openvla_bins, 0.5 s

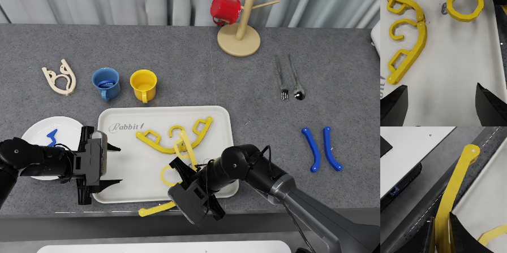R -24 174 681, -56 51 66, -65 -76 4, 12. L -178 91 666, 59 13 79, 2 98 -17, 67. Camera 745, 6 -46 -89

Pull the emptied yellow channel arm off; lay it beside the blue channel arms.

128 128 128 128 128 128 0 167 132 120 135 141 170 174
